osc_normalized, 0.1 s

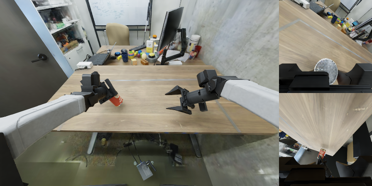R 387 -114 169, 27 63 -72, -95 4 -32, 74. L 470 202 113, 81 -3 -59, 28 -85 44, 64. Camera 85 24 544, 69 2 -72, 1 -100 -1

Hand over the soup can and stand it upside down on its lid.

[0.000, 0.000, 0.000, 0.000, 0.000, 0.000, -0.99, 0.019, 0.051, -0.037, 0.137, -0.054, -0.072, 0.34]
